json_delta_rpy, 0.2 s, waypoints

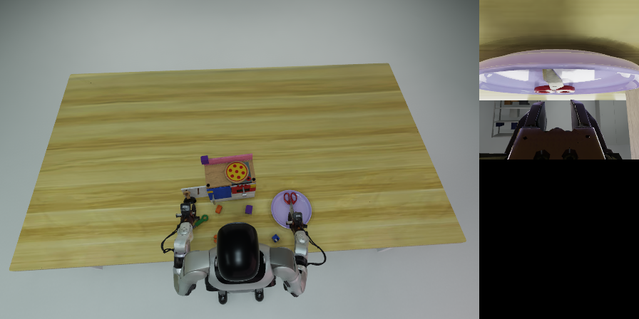R 244 -258 47, 87 3 -50, -3 100 0, 23. L 270 209 152, 86 3 -52, -5 100 -3, 25. Camera -110 -7 1299, 46 -1 -89, -4 -100 -1

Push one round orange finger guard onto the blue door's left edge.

{"right": {"position": {"x": 0.1, "y": 0.2, "z": -0.1}}, "left": {"position": {"x": -16.4, "y": -41.4, "z": -45.8}, "rotation": {"roll": 2.0, "pitch": -3.5, "yaw": -11.5}, "grip": 0.51}}
